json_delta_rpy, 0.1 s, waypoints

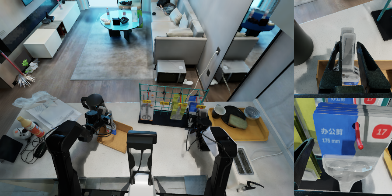R 484 -317 267, 98 -5 -18, -5 -100 0, 101. L 457 253 213, 84 -27 -47, -30 -95 0, 19. Camera -43 -19 1051, 62 2 -79, 6 -100 1

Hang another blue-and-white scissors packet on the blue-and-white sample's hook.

{"right": {"position": {"x": -26.0, "y": 2.1, "z": 2.3}, "rotation": {"roll": 0.2, "pitch": 0.1, "yaw": -0.1}}, "left": {"position": {"x": -19.0, "y": 6.5, "z": 18.0}, "rotation": {"roll": 0.3, "pitch": 0.6, "yaw": -0.4}, "grip": 0.00}}
